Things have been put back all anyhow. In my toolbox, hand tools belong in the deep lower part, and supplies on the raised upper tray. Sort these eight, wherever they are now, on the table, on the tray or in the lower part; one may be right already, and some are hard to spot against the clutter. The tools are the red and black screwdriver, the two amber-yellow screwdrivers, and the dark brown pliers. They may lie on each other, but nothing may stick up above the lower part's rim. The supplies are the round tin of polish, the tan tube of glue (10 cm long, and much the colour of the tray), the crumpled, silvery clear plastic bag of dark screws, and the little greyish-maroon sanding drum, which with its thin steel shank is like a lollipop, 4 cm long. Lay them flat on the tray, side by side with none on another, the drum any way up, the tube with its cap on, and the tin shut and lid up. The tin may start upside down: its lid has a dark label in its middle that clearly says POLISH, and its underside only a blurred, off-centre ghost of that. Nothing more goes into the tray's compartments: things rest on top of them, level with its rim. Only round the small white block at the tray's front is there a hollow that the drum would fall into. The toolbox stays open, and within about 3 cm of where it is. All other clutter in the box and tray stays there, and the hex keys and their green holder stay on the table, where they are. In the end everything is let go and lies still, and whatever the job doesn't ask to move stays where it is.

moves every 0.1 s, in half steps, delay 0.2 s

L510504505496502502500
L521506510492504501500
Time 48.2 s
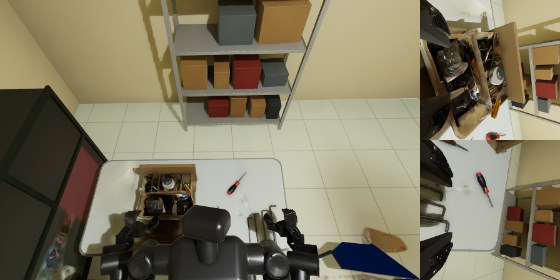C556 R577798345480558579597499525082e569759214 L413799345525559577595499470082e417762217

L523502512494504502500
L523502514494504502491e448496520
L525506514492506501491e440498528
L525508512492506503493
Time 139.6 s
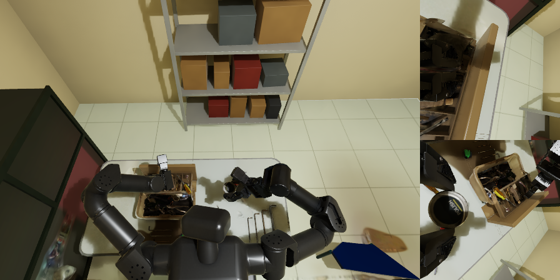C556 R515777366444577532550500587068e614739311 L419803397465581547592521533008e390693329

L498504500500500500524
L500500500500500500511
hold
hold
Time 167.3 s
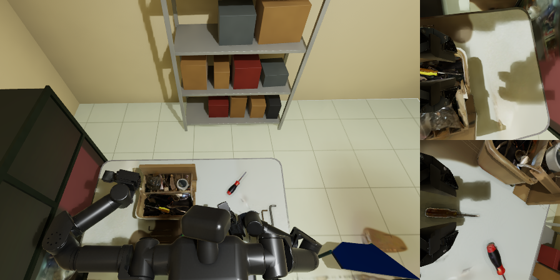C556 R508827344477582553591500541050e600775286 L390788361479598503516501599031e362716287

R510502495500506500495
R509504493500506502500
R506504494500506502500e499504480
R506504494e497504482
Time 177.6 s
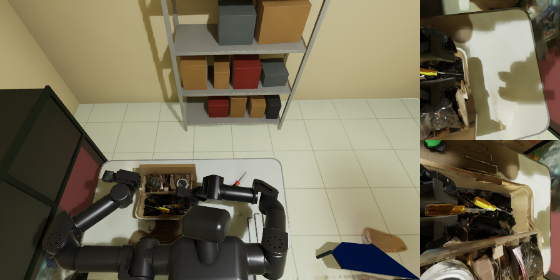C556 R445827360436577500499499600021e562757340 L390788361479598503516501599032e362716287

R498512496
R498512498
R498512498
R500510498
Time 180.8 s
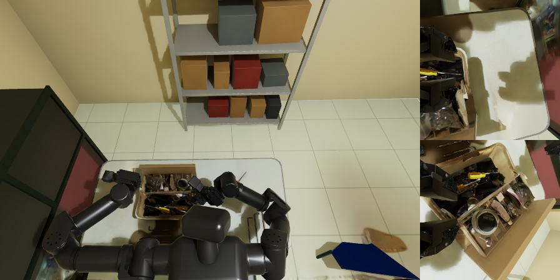C556 R467807370447576537562505579036e572769327 L390788361479598503516501599032e362716287

R557520520496538502500
R557520520496538502500
R559522520496538502500
R559522520496538502505
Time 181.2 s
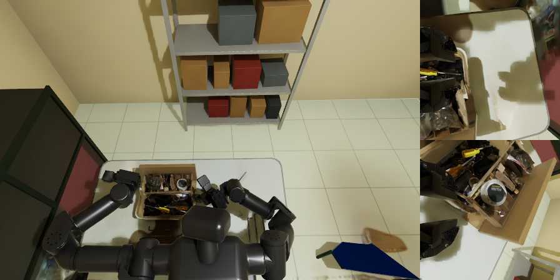C556 R478810375458576549581507558037e577775319 L390788361479598503516501599032e362716287

R557520520496538502505
R559520520498538504505
R558522522498538504500
R559522520496538502500
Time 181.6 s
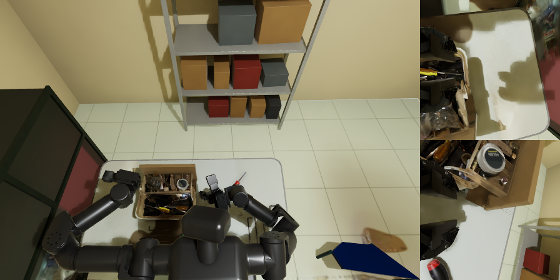C556 R490814380471576558594509534041e580778311 L390788361479598503516501599032e362716287

R559520520496538502500
R558522522496538502500
R558524522496540502500
R557522522496540502500
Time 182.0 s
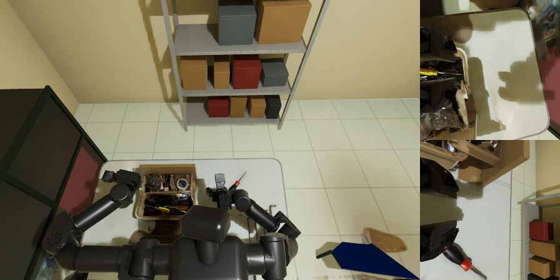C556 R503818384487578562599511507042e581782305 L390788361479598503516501599032e362716287

R557522520496538504500
R559522520496538502506
R561524521496538502506e472520478
R557524522496538502506e467520480
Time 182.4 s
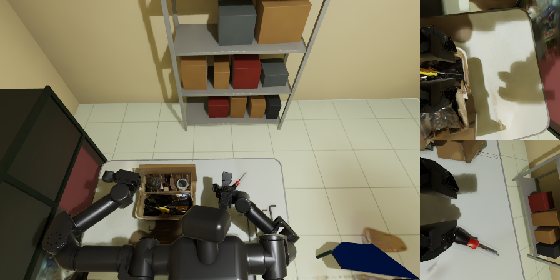C556 R515822389504579561597512479044e578785300 L390788361479598503516501599032e362716287

R555524518496536502500
R535514513498524502500
R529512510498520502500
R529512512498520502500
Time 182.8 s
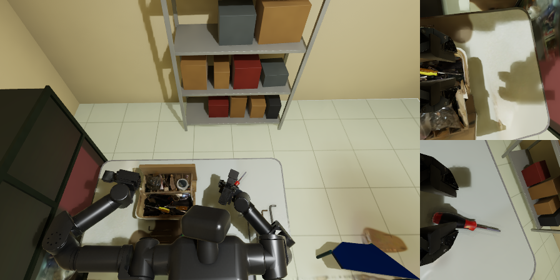C556 R524825393517580558589512457049e573788298 L390788361479598503516501599032e362716287

R529512510498518502500
R523510508498514500500
R514506505498510500500
R510506503498508500500
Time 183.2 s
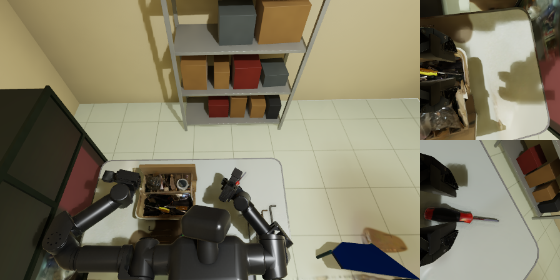C556 R530827395523581555583513446049e570789297 L390788361479598503516501599032e362716287

R514508503498508502500e488504493
R514508503498508502500e496502498
R514504503500506500500
R510504503500506500500e490502497
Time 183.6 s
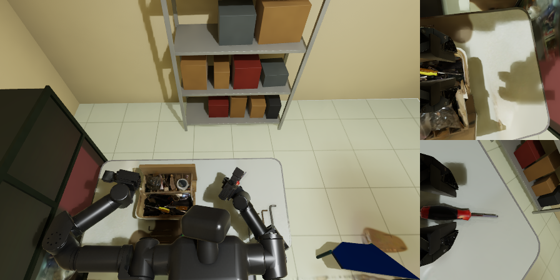C556 R532828396526581553580512442049e565790295 L390788361479598503516501599032e362716287

R512506503500506500500
R506504502
R504502502
hold
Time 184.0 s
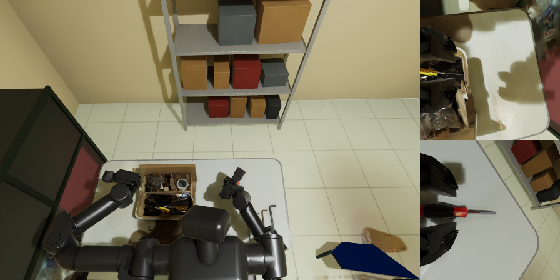C556 R534828396527581552579512439049e564791295 L390788361479598503516501599032e362716287

Re490502499
Re490502499
hold
hold
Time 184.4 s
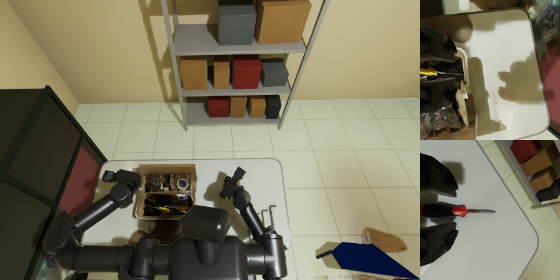C556 R534828396527581552578512439049e563791295 L390788361479598503516501599032e362716287

hold
R502516504500502500500
R504532506
R504540506
R502538504
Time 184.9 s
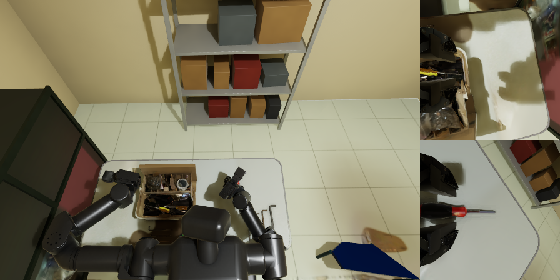C556 R534831398528581552578513439049e563791294 L390788361479598503516501599032e362716287

R500530504
R500524502e511496509
R500514502e517494511
R502508504
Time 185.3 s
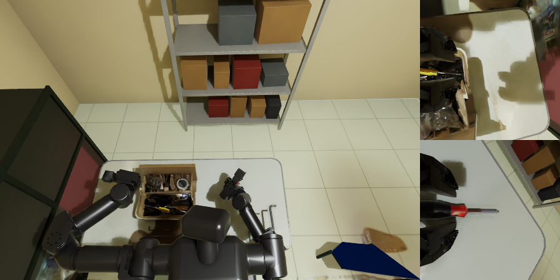C556 R534838398527581551578513438049e563791294 L390788361479598503516501599032e362716287

R498508506
R500510504
R500510504
R500508504
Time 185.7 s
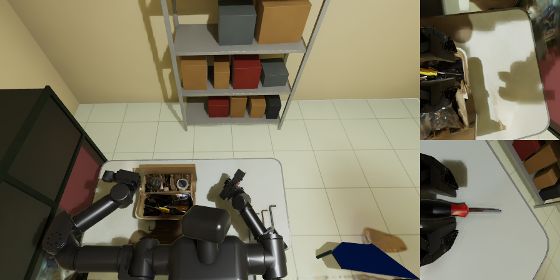C556 R535840399528581551578512438049e565790295 L390788361479598503516501599032e362716287

R500508504e509494511
R500506504e511494513
R500504504500500498460
R498500502500500500460
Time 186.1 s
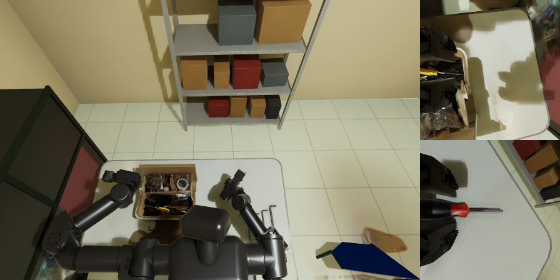C556 R535842399528581551578512438049e566790296 L390788361479598503516501599032e362716287

R498498502500500500460
R498498502500500500469
R500498502500500500469
R500498502500500500469
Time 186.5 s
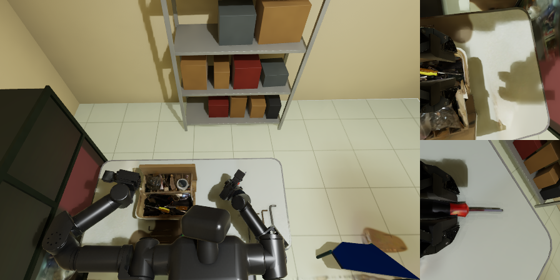C556 R535842399528581551578512438032e567790297 L390788361479598503516501599032e362716287

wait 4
R500478498500498500490
R500456496502494500490
R488432493504484498490
R477426484504476496490
R451426478506466496490
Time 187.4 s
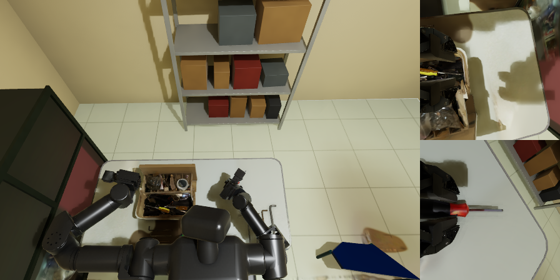C556 R534835398526581552581511442032e569789297 L390788361479598503516501599032e362716287

R436432471506462496490
R426436466506460496490
R424438466506460496490
R420440464506460494490
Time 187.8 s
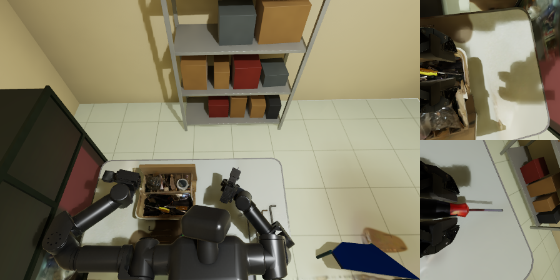C556 R523821393513579560593511465032e573787298 L390788361479598503516501599032e362716287

R420440464506460494490e503492518
R421440462506460496490
R424440464506460494490
R424440466507460492490
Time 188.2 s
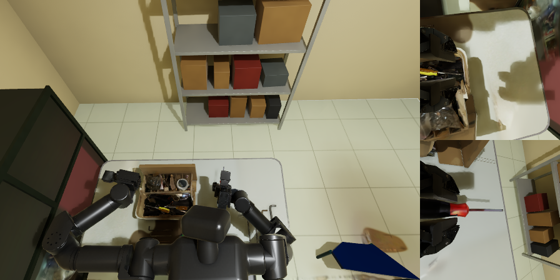C556 R506810385496576564599510494032e577782305 L390788361479598503516501599032e362716287

R422440464509458493490e514428587
R428450467506462494490e496452560
R436460471506464494490
R455474481504474496490
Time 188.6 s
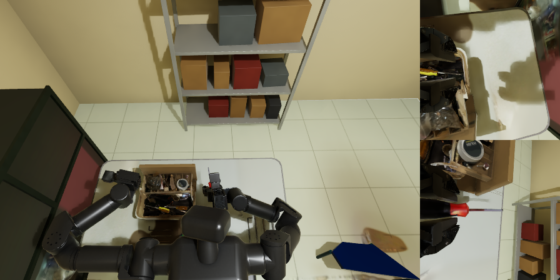C556 R491799378482575564597505522032e583770321 L390788361479598503516501599032e362716287

R455482479504472498490
R446488474504464496490
R442492472504460496490e493462536
R446496474506462496490e493460536
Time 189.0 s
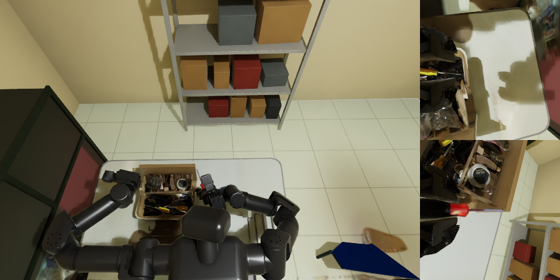C556 R481795373469573561590502544032e581764328 L390788361479598503516501599032e362716287

R452500476506462494490
R448502474504460494490
R448500476504460494490
R448500476506462494490
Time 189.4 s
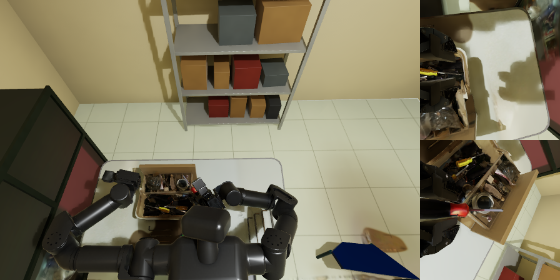C556 R469794367454572552574498568032e578758334 L390788361479598503516501599032e362716287

R448502476506462494490
R448502474504462494490
R450500474504462494490
R450500474504460496490
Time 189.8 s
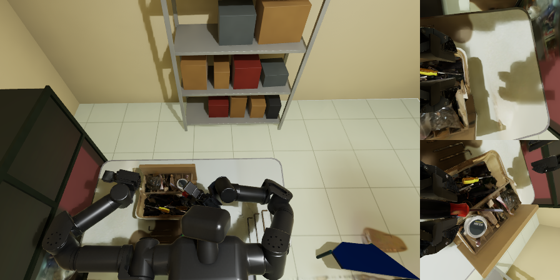C556 R458794361444572540551493585032e572754339 L390788361479598503516501599032e362716287

R452504476504460496490
R453506478504462494490
R463518483504462494490
R475528490504462494490
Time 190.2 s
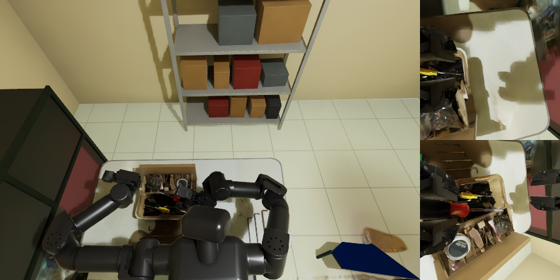C556 R447794356436573525524488596032e566748343 L390788361479598503516501599032e362716287

R490546497504462494490
R494554502504462494490
R504564506502468494490
R503566508502474496490e502504498
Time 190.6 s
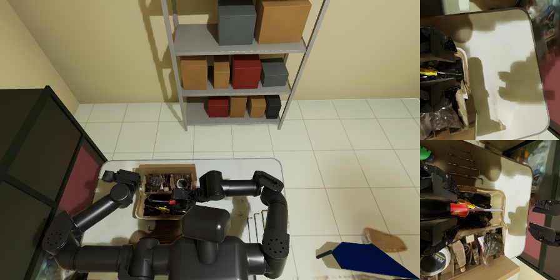C556 R443802355433574509496484599032e564744346 L390788361479598503516501599032e362716287

R505570510502484496490e498520494
R504568504498492498490
R500546498
R500536500
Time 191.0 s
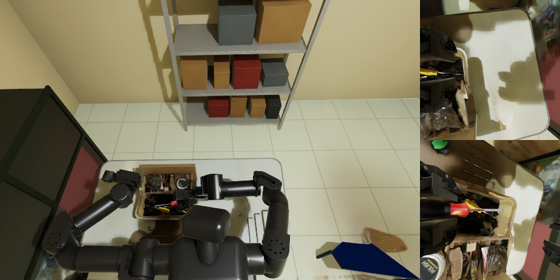C556 R443814358434575502482482597032e564745345 L390788361479598503516501599032e362716287

R498534502
R500536500
R500530498
R500518498
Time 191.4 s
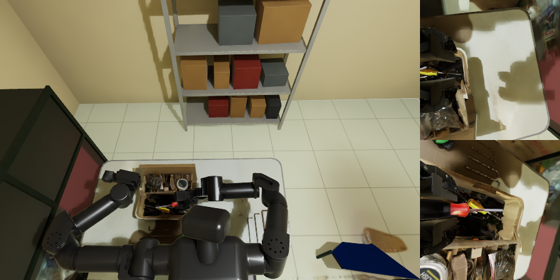C556 R443821359434575502482482597032e563747345 L390788361479598503516501599032e362716287

R500516498
R498514498
R500516496
R500514496e499518492
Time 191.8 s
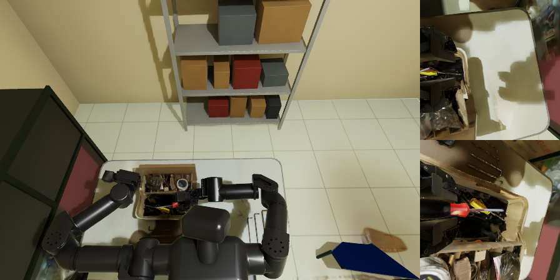C556 R443824360434575502482482597032e563749344 L390788361479598503516501599032e362716287

R500514496e499518492
R498512496
R498510498
R498506496500498500514
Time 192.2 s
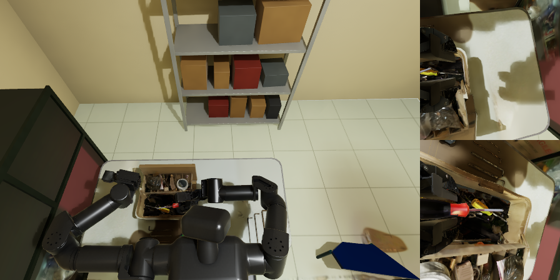C556 R443826360434575502482482597032e563751343 L390788361479598503516501599032e362716287

R500506496500498500507
R500502496498500500505
R500504496
R500502496
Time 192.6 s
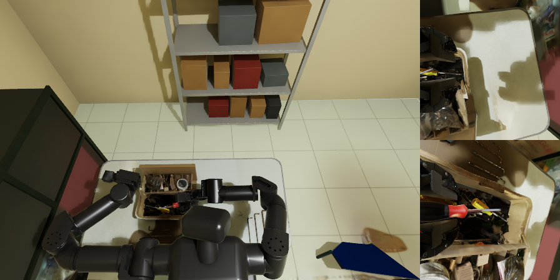C556 R443827360434575501482482597038e562751343 L390788361479598503516501599032e362716287

R500502496
hold
hold
hold
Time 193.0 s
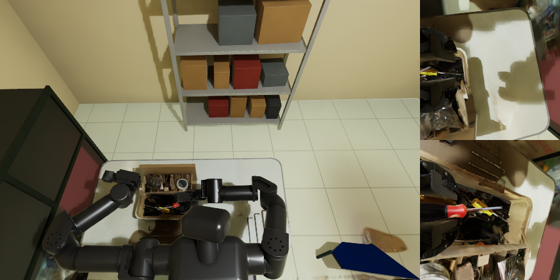C556 R443827360434575501482483597038e562751343 L390788361479598503516501599032e362716287

hold
hold
hold
R500478496
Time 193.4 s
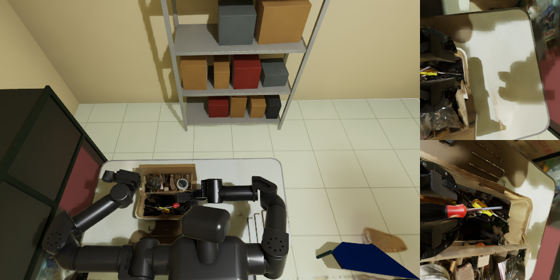C556 R443827359434575501482483597038e562751343 L390788361479598503516501599032e362716287

R503458492
R502430494
R506416494
R522408498
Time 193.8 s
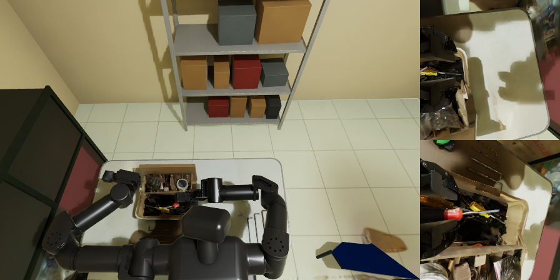C556 R444820357435576500482485597038e564748344 L390788361479598503516501599032e362716287

R538408499
R558412504e559474492
R568414503e569474485
R578418504
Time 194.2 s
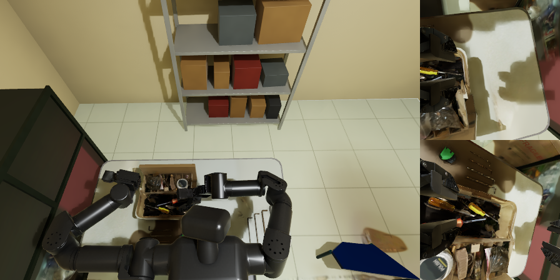C556 R451803356435576500482484597038e573741344 L390788361479598503516501599032e362716287

R580418502
R580420506
R576422504
R562436505
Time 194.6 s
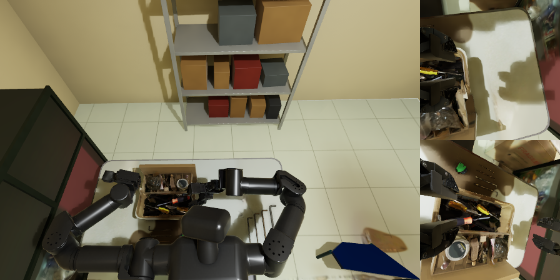C556 R468787356435576500482484597038e587734340 L390788361479598503516501599032e362716287

R550448506e542482473
R526470504e521498484
R508488505
hold
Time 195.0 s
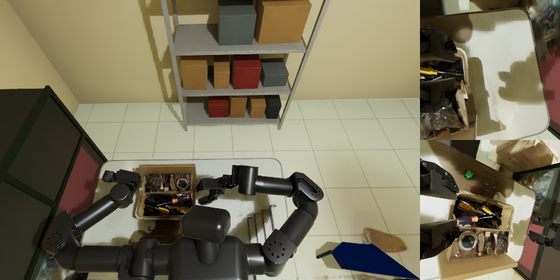C556 R478777356434575501482483597038e596729335 L390788361479598503516501599032e362716287

hold
hold
hold
hold
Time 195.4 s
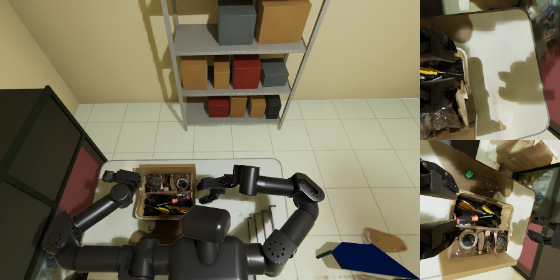C556 R478777356434575501482483597038e597729334 L390788361479598503516501599032e362716287

hold
hold
hold
hold
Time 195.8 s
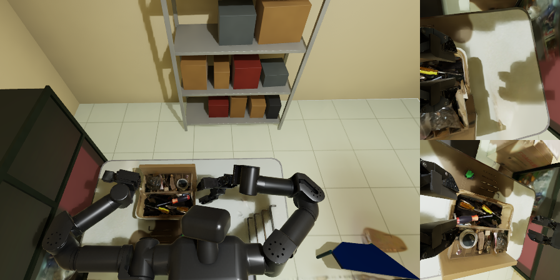C556 R478777356434575501482483597038e597729334 L390788361479598503516501599032e362716287

hold
hold
hold
hold
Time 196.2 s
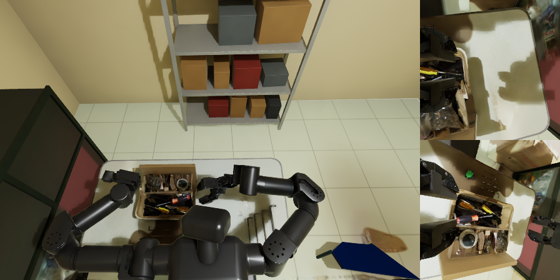C556 R478777356434575501482483597038e597729334 L390788361479598503516501599032e362716287

done
